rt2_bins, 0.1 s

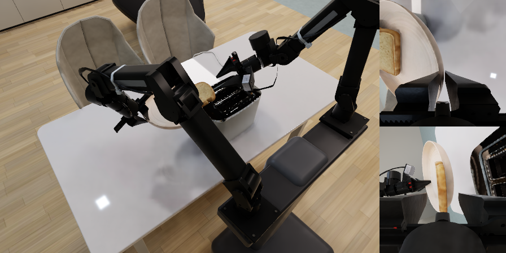R 354 -6 291, 40 82 -41, -24 -34 -91, 50. L 426 283 233, -5 -49 -87, 4 87 -50, 8. Camera -118 551 911, 48 -41 -77, -65 -76 -1

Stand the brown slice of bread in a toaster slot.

0 128 129 129 131 122 133 102 129 126 128 128 128 128 254
